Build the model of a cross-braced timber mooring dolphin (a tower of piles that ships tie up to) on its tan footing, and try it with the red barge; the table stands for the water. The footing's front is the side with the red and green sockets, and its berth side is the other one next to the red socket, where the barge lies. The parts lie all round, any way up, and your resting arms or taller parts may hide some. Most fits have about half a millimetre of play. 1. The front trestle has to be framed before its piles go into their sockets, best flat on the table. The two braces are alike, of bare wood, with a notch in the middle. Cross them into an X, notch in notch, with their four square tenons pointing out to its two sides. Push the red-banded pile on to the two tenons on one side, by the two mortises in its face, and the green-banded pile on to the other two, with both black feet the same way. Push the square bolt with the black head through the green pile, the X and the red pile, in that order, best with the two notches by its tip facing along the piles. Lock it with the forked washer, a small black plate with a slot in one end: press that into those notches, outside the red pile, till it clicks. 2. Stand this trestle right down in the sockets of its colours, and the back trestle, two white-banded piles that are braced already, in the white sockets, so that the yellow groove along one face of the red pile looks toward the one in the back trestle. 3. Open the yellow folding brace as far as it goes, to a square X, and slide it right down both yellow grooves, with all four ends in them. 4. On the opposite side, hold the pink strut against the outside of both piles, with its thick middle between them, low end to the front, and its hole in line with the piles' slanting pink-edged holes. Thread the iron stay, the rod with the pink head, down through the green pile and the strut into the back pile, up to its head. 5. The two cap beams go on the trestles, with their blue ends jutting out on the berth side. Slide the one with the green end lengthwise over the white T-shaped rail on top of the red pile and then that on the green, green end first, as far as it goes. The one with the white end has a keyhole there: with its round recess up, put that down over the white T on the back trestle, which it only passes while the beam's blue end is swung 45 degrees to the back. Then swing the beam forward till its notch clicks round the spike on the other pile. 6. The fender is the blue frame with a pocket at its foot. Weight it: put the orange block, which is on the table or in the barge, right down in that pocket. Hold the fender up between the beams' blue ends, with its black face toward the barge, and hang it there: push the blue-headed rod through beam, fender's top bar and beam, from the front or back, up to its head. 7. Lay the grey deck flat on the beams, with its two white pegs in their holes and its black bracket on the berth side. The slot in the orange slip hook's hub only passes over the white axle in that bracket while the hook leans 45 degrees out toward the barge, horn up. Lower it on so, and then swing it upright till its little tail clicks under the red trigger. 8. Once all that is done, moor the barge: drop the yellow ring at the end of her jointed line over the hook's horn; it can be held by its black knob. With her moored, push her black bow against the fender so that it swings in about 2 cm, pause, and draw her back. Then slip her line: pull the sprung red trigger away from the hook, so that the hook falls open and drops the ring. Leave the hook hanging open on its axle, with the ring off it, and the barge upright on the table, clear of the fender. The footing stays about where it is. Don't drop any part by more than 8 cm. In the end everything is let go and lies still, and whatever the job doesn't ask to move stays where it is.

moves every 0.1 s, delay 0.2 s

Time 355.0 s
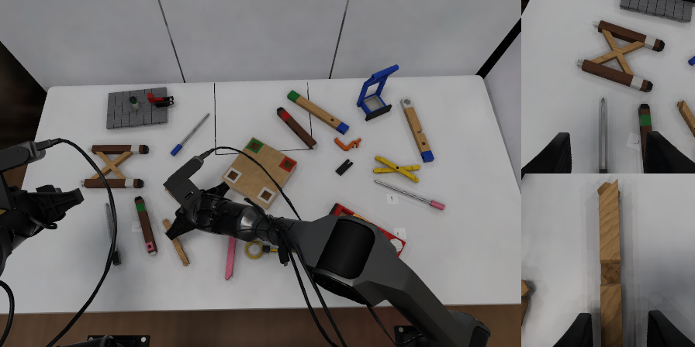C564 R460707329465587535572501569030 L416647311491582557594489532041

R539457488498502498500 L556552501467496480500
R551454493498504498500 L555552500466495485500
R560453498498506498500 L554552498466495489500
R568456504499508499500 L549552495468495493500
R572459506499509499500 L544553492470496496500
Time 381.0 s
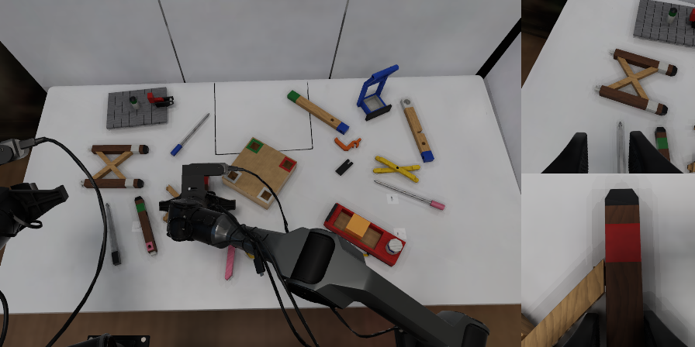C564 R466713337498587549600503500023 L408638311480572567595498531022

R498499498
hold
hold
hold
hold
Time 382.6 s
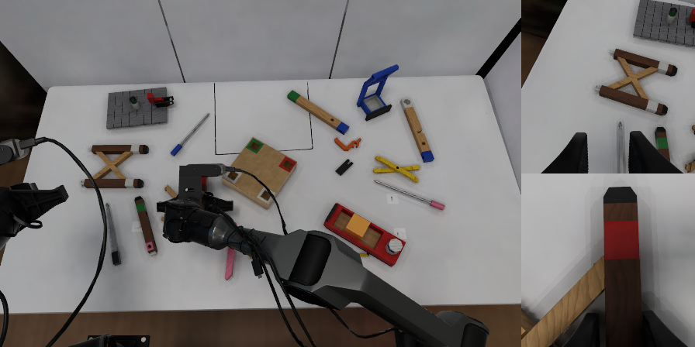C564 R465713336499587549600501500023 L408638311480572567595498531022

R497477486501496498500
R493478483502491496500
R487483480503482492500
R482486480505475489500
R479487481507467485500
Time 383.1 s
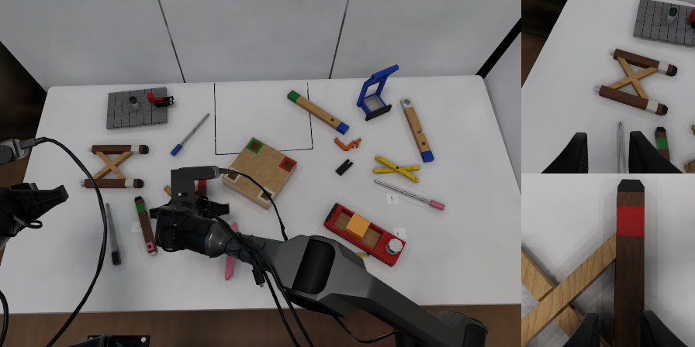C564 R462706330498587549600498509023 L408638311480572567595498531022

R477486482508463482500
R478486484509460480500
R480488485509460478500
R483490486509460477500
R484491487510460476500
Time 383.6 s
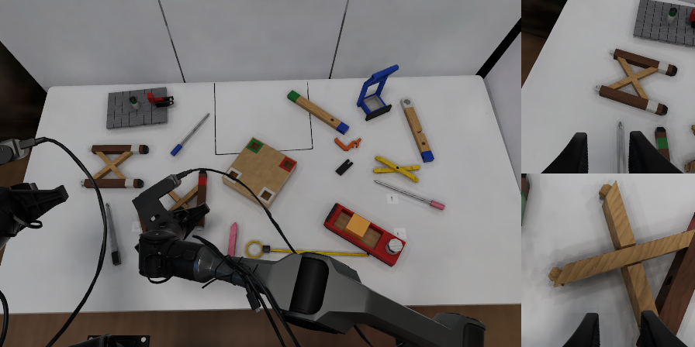C564 R452701320491584554579473555023 L408638311480572567595498531022

R486491488510460476500
R486490489511460476500
R487490489511461476500
R487490490512461476500
R487490490512461475500
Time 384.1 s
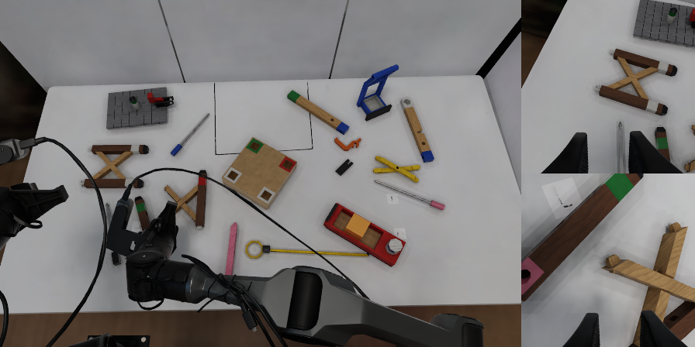C564 R447699314487581557530448580023 L408638311480572567595498531022

R488490490513462475500
R489490491513462474500
R489490491513462475500
R490489491514463474500
R491489491514463474500
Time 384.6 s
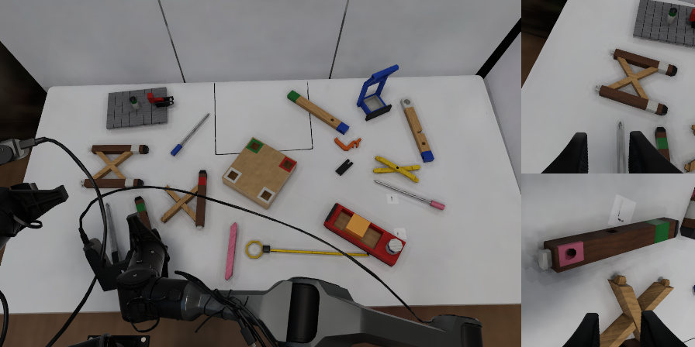C564 R442696308482577561459438566023 L408638311480572567595498531022

R491489491514463474500
R492488492514463473500
R493488492515464473500
R494486492515464473500
R496486493514465473500
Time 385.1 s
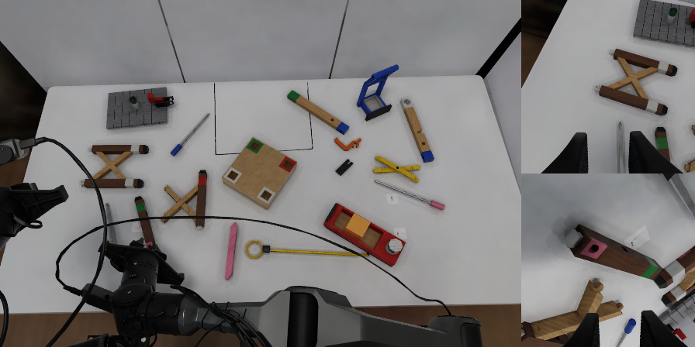C564 R440695303479574564413456521023 L408638311480572567595498531022

R499487493514466473500
R502488494513469474500
R502491497509480484500
R500493500505490493500
R499494501502496499500
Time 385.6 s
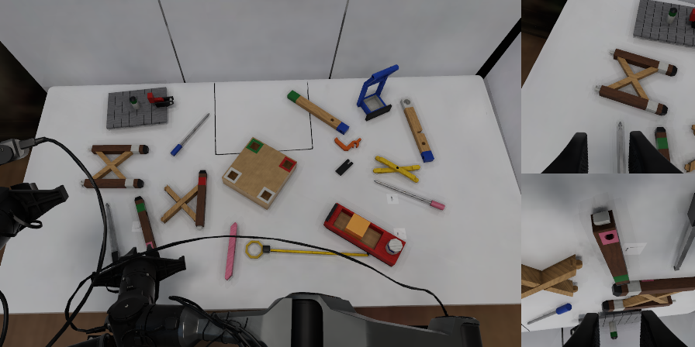C564 R441692299477571566404492475023 L408638311480572567595498531022

R498494502
R498494502
R498495502
R498496502
R499497501
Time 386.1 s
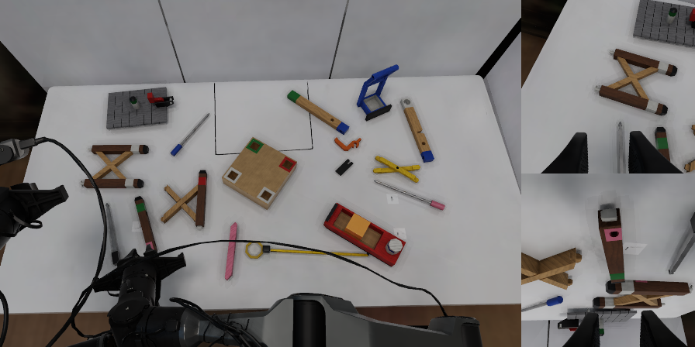C564 R440691299476571567404493472023 L408638311480572567595498531022

hold
hold
hold
hold
R502501501501497496526
R504501502503494492526
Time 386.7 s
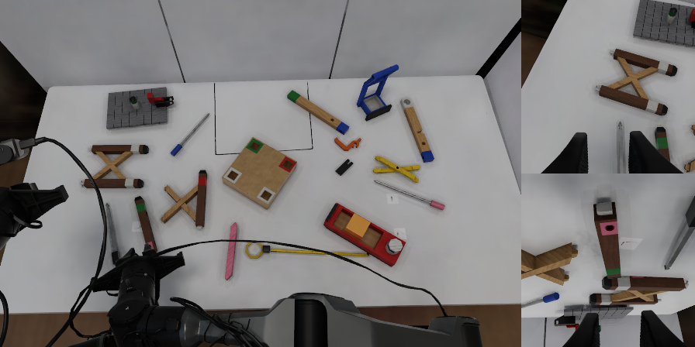C564 R440690299475570567404493472023 L408638311480572567595498531022

R502512506503495493514
R499523509501497496500
R498522507
R499518504
R501511502
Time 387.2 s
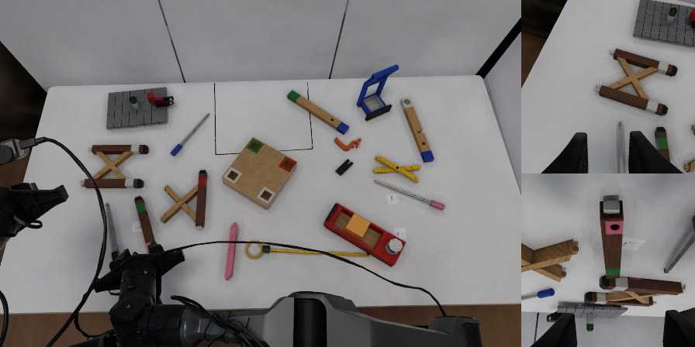C564 R440693301474570567406498466048 L408638311480572567595498531022

R501506501
R501506501
R501506501
R501504500
R501502500
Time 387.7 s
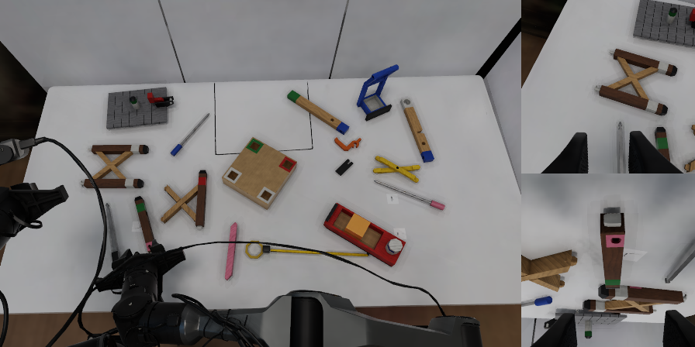C564 R440695301475570567406499466048 L408638311480572567595498531022

hold
hold
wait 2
R498509503
R496518507
R495527510
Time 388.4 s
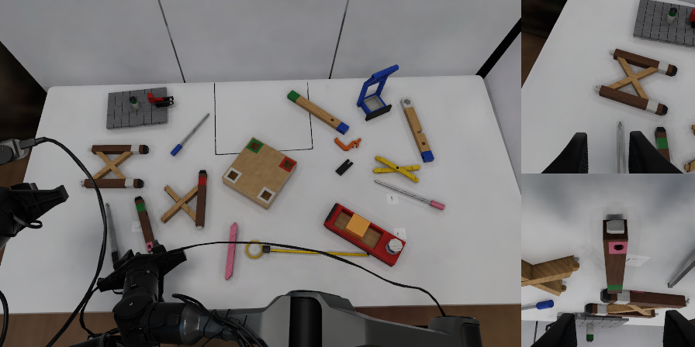C564 R440696301475570567406499466048 L408638311480572567595498531022

R495527512
R495517509
R494512507
R494509506
R494509506
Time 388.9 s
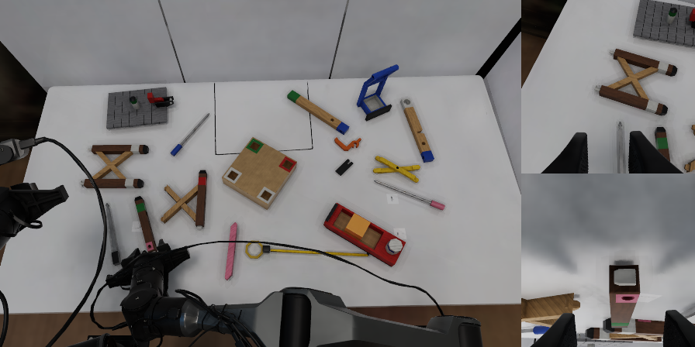C564 R440707305477571566406501467048 L408638311480572567595498531022

R495508506
R496504504
R496502504
R496502503
R495503504
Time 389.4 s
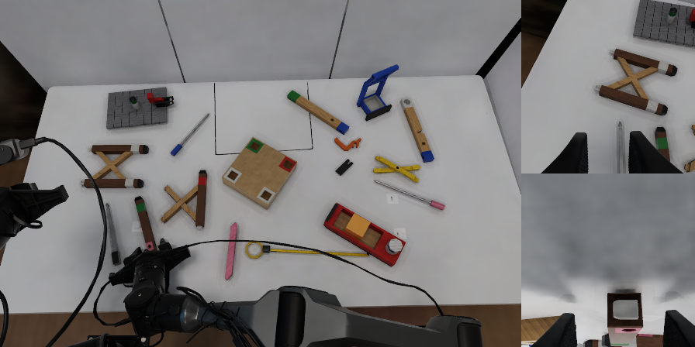C564 R439712307476571566406500466048 L408638311480572567595498531022

R496504504
R496504504
R497501503
R498501501
hold
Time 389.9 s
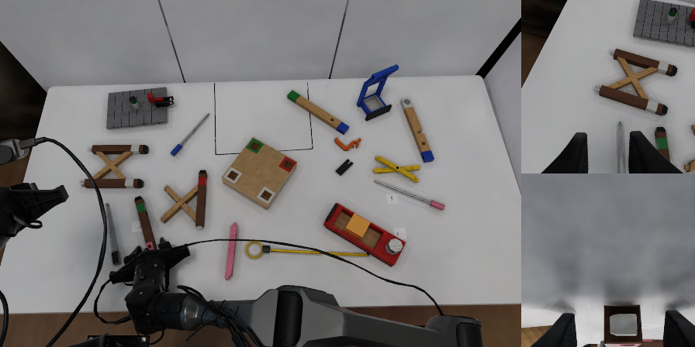C564 R438713308476571567406499466048 L408638311480572567595498531022

hold
hold
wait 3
R499501500500500500460
R500501500500500500460
R500501500500500500467
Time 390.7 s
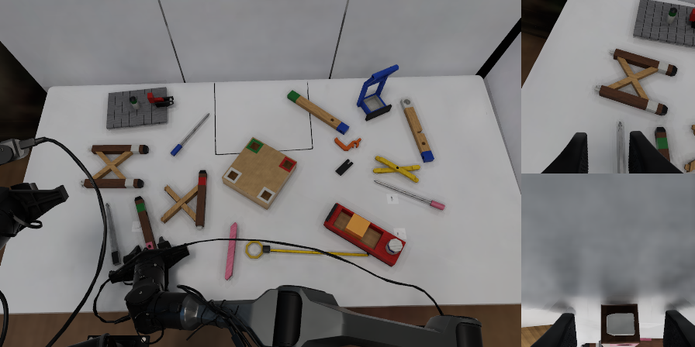C564 R438713308475570567406499466041 L408638311480572567595498531022

R500501500500500500484
R500501500500500500484
R500501500500500500484
R500500499
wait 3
R500493499 L509505508499502497517
R499485499 L518509515498505495517
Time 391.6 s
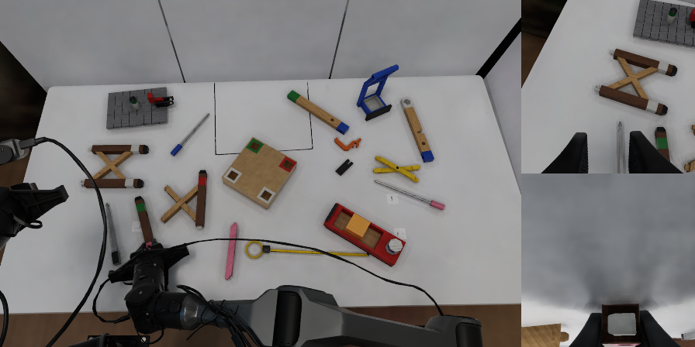C564 R437713308475570567406499466018 L408638311480572567595498531022

R499479499 L529512526497506491509
R499472499 L535513534497506489500
R506466502501500498490 L545514543497505487500
R512461504502500495490 L552513548497505486500
R524459510504499492490 L559514550496504485500
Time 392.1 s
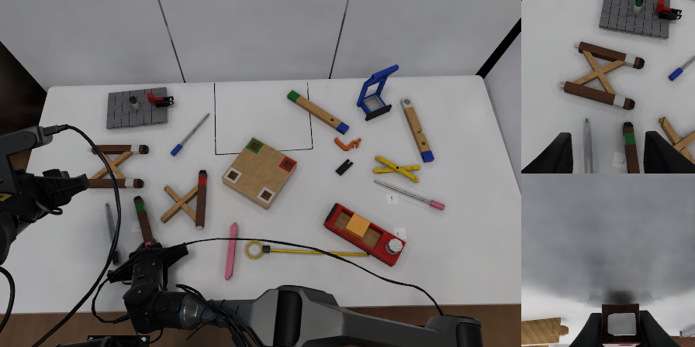C564 R438710308476571567406500466018 L420642320495576565596487523039

R534461515505499489490 L562517549495503486500
R545464524507499488490 L567517545496502486500
R553464535509499487490 L570518541496501487500
R560466542509499487490 L572520536495501488500
R561468545510499488490 L573522533495500489500
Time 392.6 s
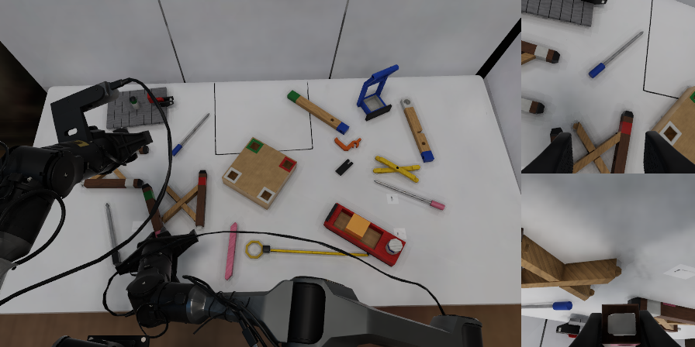C564 R451698314485569570408515465018 L447650340514580558593469520039

R563473544509498489490 L573524528495500490500
R564477542509498489490 L574526525495499490500
R566480540508499489490 L574527521496499490500
R567482538508499489490 L574528518496498490500
R567484536507499490490 L567527516497498491500
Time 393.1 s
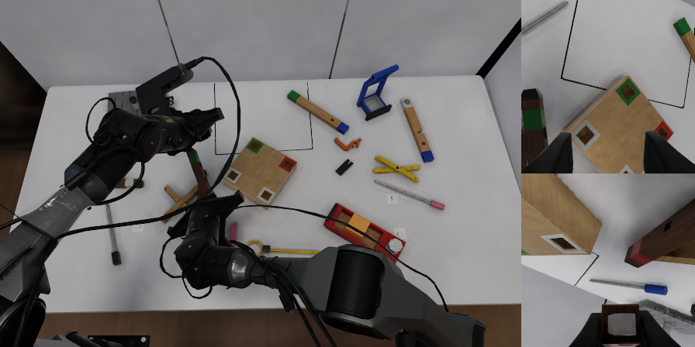C564 R478691332495564577413535466018 L477661352527582551587457523039

R566486535506499491490 L561525514497498492500
R559487533506499493490 L549521515498497493500
R552486532505500495490 L541518515499496494500
R539484530506501498490 L525511511500497496500
R528481529506501499490 L512505506
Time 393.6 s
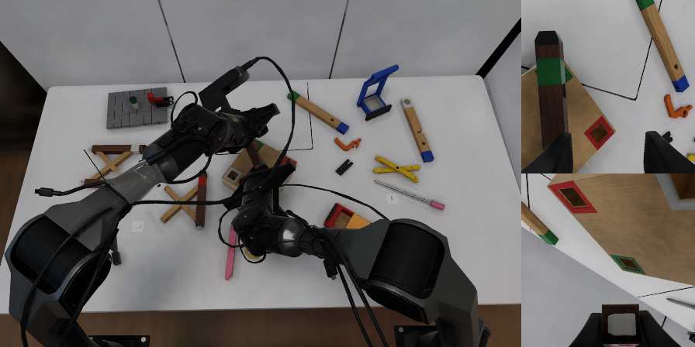C564 R505689347503559581418547469018 L500672358534581547581449529039

R515483519505501500490 L504502503
R507487510503500500490 L502500503
R502489503 L502500502
R500490502 L502500502
R500490501 L502501502
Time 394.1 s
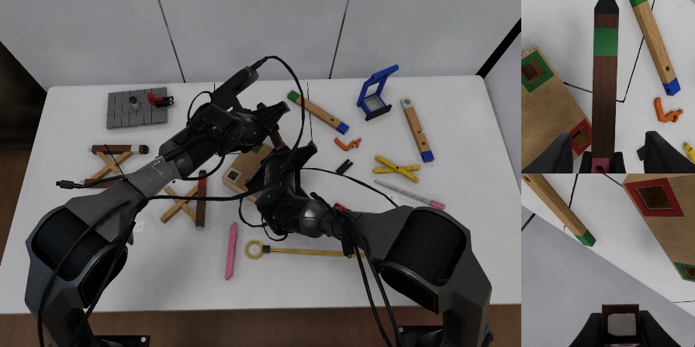C564 R512687354505556582417549472018 L503673359535581548579448531039

R500490501 L502501501
R500491501
R501495501
R501497500
hold
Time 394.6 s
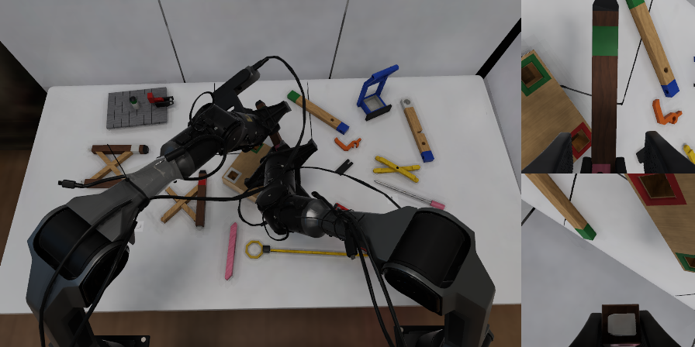C564 R511684354504555583417548472018 L503673359535580548580448530039

hold
hold
hold
hold
hold
hold
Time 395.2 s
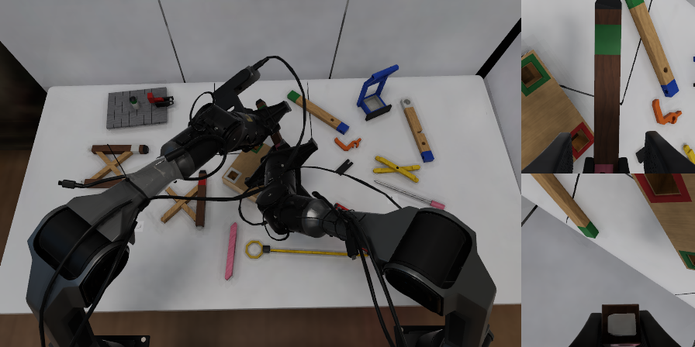C564 R512684354504555583417549472018 L504673359535580548580448530039

L501507506
L502512511501501501500
L502512510
L501512510
L501510510
L501509510
L500508508
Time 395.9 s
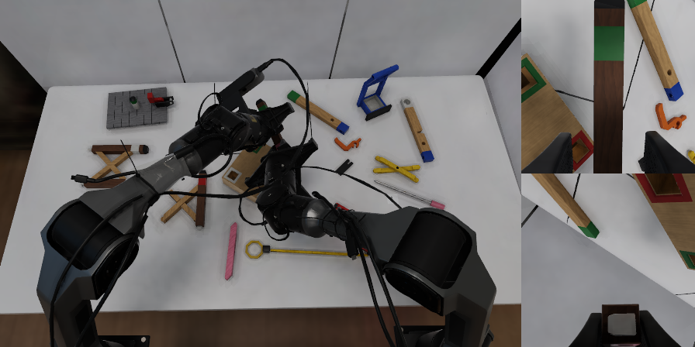C564 R512684354504555583417549472018 L506678362535580548580448529039

L499507507
L499506507
L499506507
L499506507
L499505506
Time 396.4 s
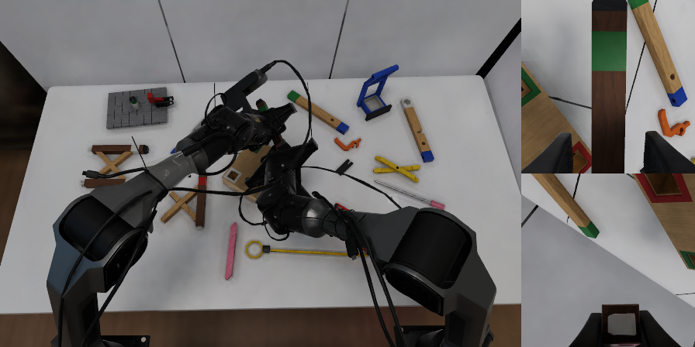C564 R512684354504555583417549472018 L507681364535580548580448529039

L498502505
L497500504
L496499503
L496499503
L496500502
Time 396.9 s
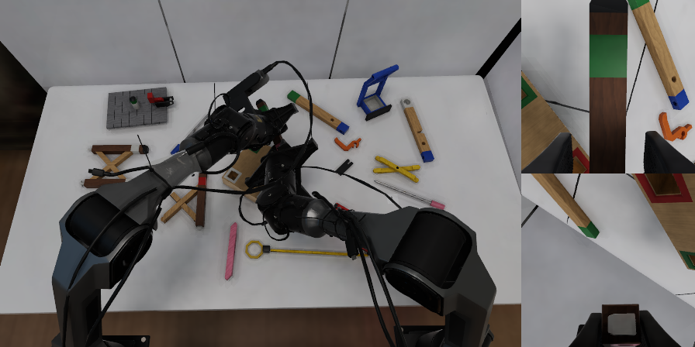C564 R512684354504555583417549472018 L508683365535580548580448529039

L497500502
L498500501
hold
hold
hold
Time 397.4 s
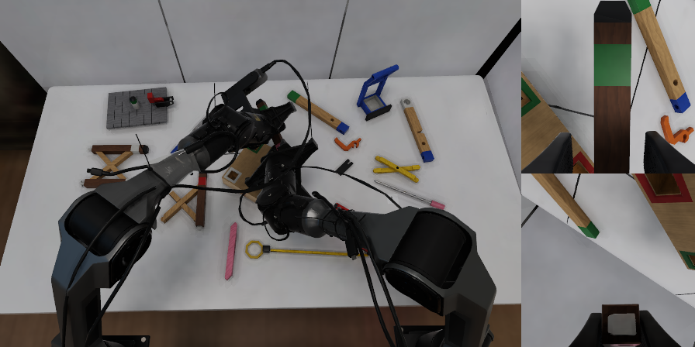C564 R512684354504555583417549472018 L507683366534580549580448529039

L500500500500500500460
L500500500500500500460
L500500500500500500476
L500500499500500500483
L500500499500500500483
L500500500500500500483
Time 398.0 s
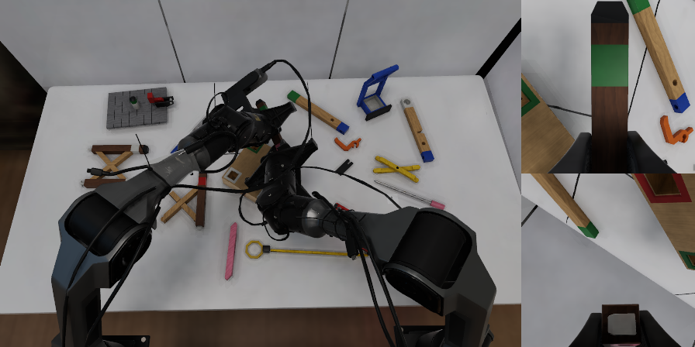C564 R512684354504555583418549472018 L507683366534580549580448529018

hold
hold
hold
hold
R500500500500500500517
R500500501500500500517
R500500500500500500514
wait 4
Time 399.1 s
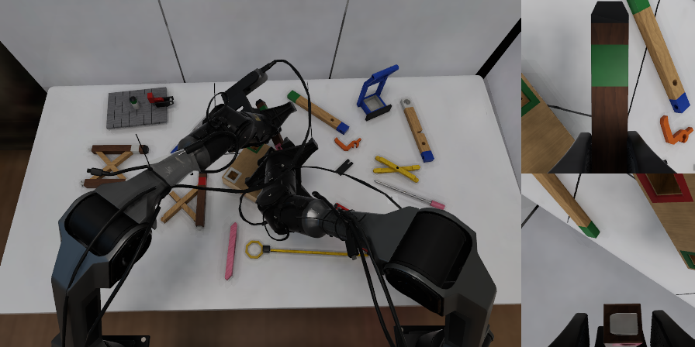C564 R512684354505555584418549472034 L507683366534580549580448529018

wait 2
R498495491
R496490482500499499500
R496485475
R497485472
R500491481
R501497490
R501501496
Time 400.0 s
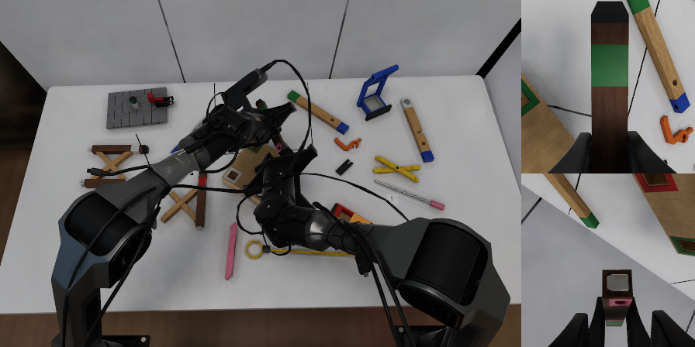C564 R510678347503554584418550472034 L507683366534580549580448529018

R501502497
R501502497
R500502497
R500502498
hold
hold
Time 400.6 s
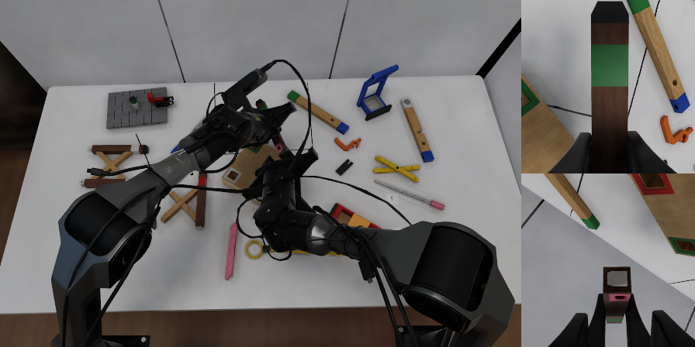C564 R511678346504554584418550472034 L507683366534580549580448529018

hold
R500500500499500500466 L490507499499501505490
R500500500499500500466 L481513499499503510490
R497500501499502507481 L465519497499505515490
R493499503499504514500 L454522495498507519490
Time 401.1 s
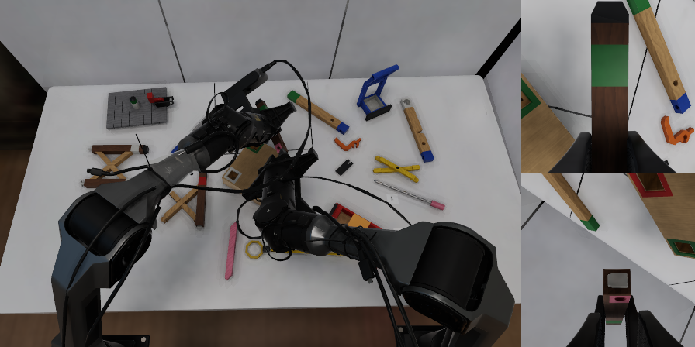C564 R511678345505555583418550471000 L506683366533581549582450527018

R490501503498507522500 L440521491497508521490
R488504503496508528500 L433517489496509521490
R487506504494511534500 L427515483495510520490
R486508504492513538500 L425514479494510520490
R486511503490515541500 L426514473493510518490
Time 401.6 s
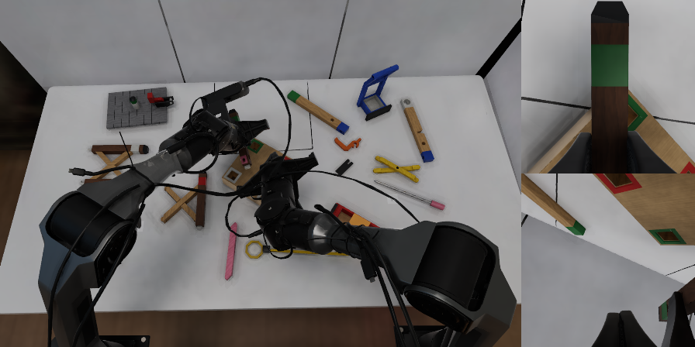C564 R507680346497558581406526478000 L483692363516589543595474518018

R486513501488517543500 L427514469493510516490
R486514499485518543500 L431516464492510513490
R485513498484518543500 L436517461492509510490
R485513497482519541500 L446519462493508507490
R485513496480520541500 L454520463494506504490
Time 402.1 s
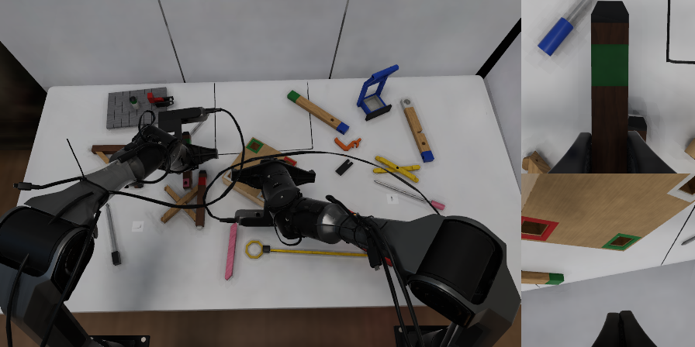C564 R502685345481566572405470503000 L453698349501595532600497506018

R485513495478520539500 L466521468496502501490
R485515493476521539500 L475522473498500498490
R484517491474522537500 L487521483
R483519489472522537500 L495520491
R482519489471522535500 L499518497
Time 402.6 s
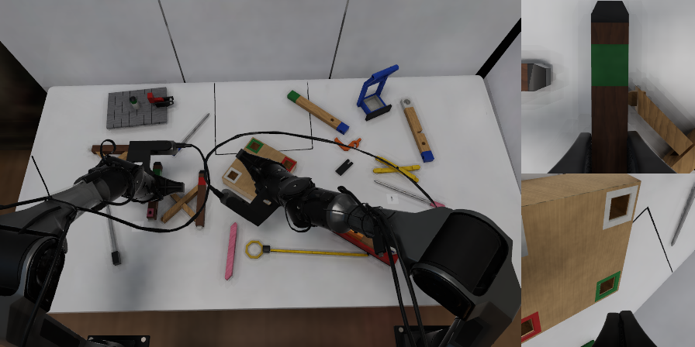C564 R497689344465571561438434542000 L438706336500597526600500501018

R482518489470523534500 L500520498
R481518489468523532500 L500515497
R479517489467523532500 L499510496
R476518490465524531500 L499506496
R473517491464524529500 L499505496
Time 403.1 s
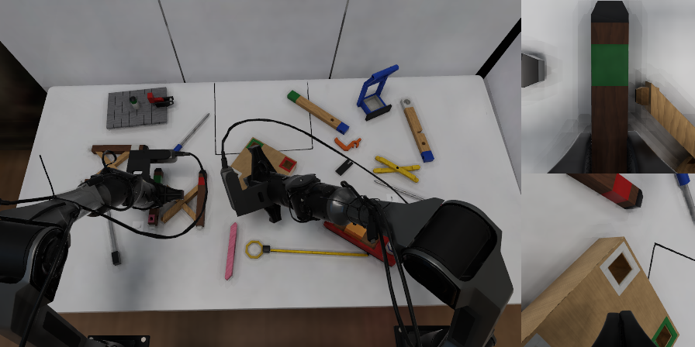C564 R491696339451575545486442581000 L438711337501596528600498500018

R468518492465522527500 L499505496497499500490
R465519492467519524500 L499505496497499500490
R462523494472515520500 L499503496
R460524496476513517500 L499502497
R463521499485509511500 L500501498
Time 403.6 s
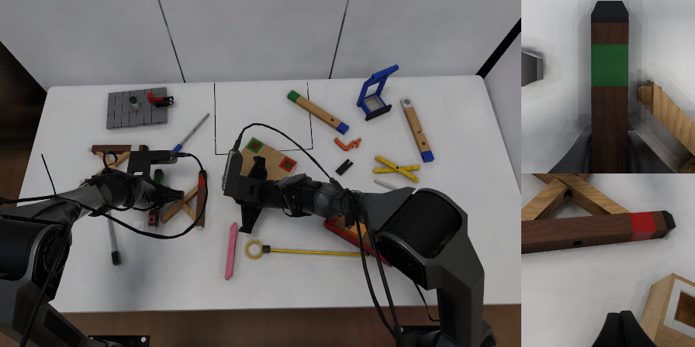C564 R480706336438574528526486595000 L438712336501596527600499501018

R465516499492504506500
R475507499497501504500
R486502500498501503500
R494499502
R496499503
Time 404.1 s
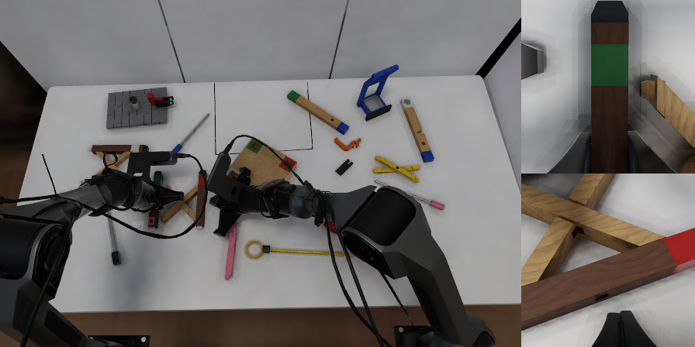C564 R470713335435572523534500594000 L438712335501597526600499501018

R496498502
R496499502
R497499501
R498499501
R498499500
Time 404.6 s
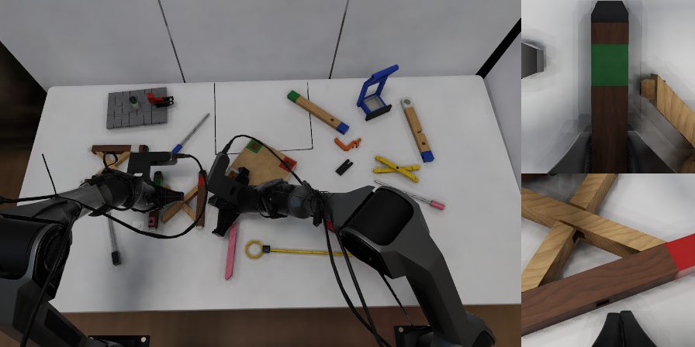C564 R470713335435572524534500594000 L438712335501597525600499501018

hold
hold
hold
hold
hold
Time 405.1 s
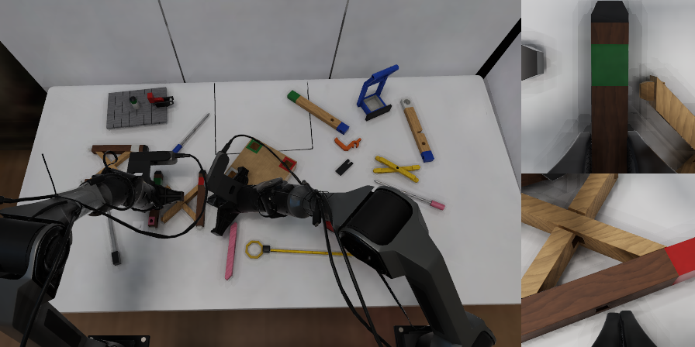C564 R469713335434572523535501594000 L438712336501597526600499501018

hold
L502502501
L503504502502501500490
L504505502
L504503502
L503502500
L503502500
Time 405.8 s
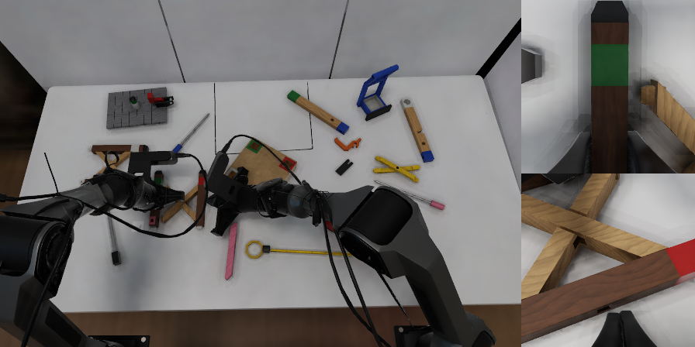C564 R469713335434571523535501594000 L438713336501596526600499502018

L503502500
L503502499
L503502499
L502502499
L502501499
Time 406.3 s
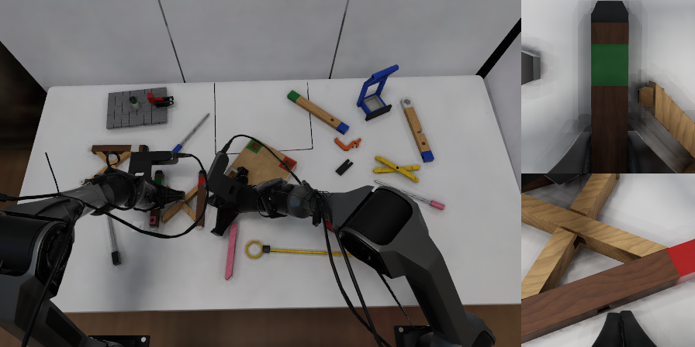C564 R469713335434571523535501594000 L438713336501596527600499501018

L502501499
L502501499
L503502499
L505503499501500498490
L505503499
L504503500
L504503499
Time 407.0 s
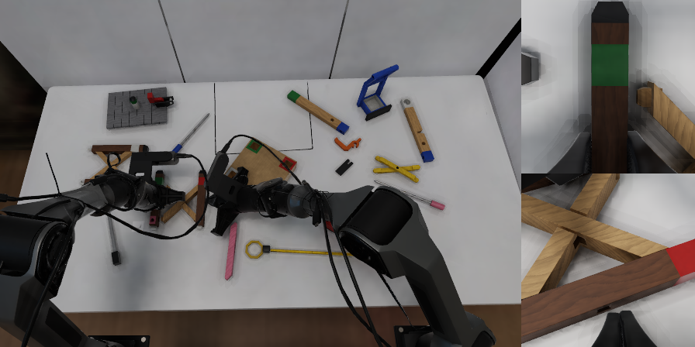C564 R469713335434571523535501594000 L438713336501596528600499500018

L504502499
L503502499
L503503499
L503503499
L503502498
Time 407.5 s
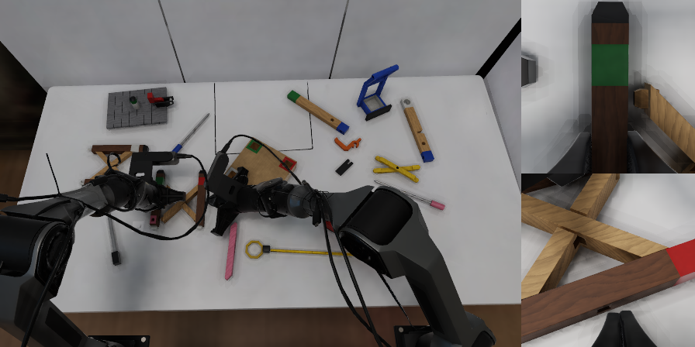C564 R469713335434571523535501594000 L439713337502596528600498500018

L502502498
L501502498
L500502498
L500502497
L499502496498500501490
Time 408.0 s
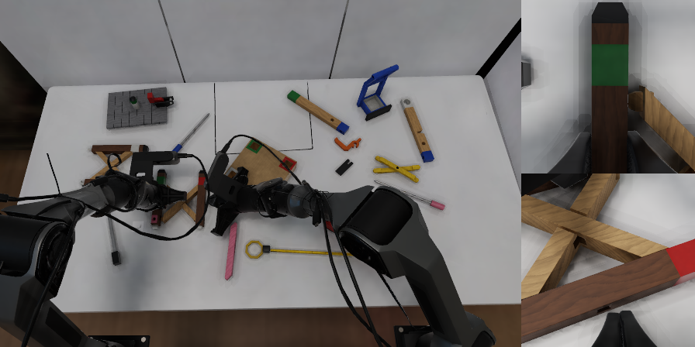C564 R469713335434571523535501594000 L439713337502596529600498500018

L498503495497500502490
L499503495497500502490
L499502496497500502490
L498503495497500502490
L498502495497500502490
